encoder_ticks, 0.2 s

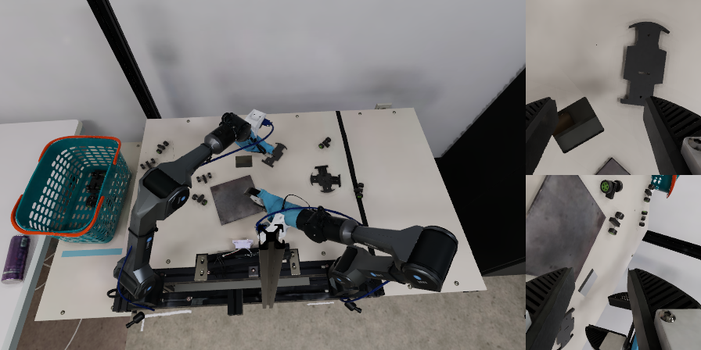R joints 50 65 -17 10 -14 -109, 214 -36 258, 58 65 -49, 18 48 86, 48. L joints -40 126 -110 4 55 -11, 425 -50 213, 35 -21 -91, -49 -87 2, 74. Camera -172 -49 1061, 50 -2 -86, -5 -100 -1
2612,2787,1850,2160,1890,805,48,1593,3477,802,2090,2676,1919,74

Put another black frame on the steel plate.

2612,2787,1850,2160,1890,805,48,1557,3657,507,2068,2789,1964,74
